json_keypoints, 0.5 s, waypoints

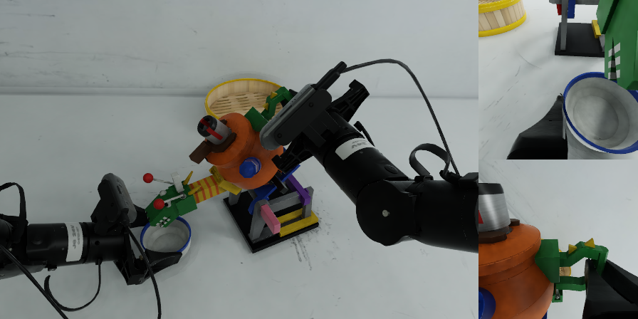R 431 -61 248, 93 36 -6, 31 -69 66, 13. L 343 136 42, 42 -75 -51, -87 -49 0, 81. Camera 14 19 515, 74 -1 -67, 0 -100 1
{"right": {"points": [319.0, -104.0, 255.8, 425.6, -49.6, 237.1, 435.9, -72.5, 259.1]}, "left": {"points": [292.3, 225.6, 103.4, 299.2, 110.8, 42.3, 387.2, 160.4, 42.7]}}

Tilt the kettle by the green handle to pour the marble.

{"right": {"points": [310.6, -87.1, 261.0, 419.0, -36.8, 244.2, 426.5, -53.3, 264.1]}, "left": {"points": [292.2, 225.4, 103.5, 304.4, 113.8, 42.2, 381.9, 157.5, 42.7]}}
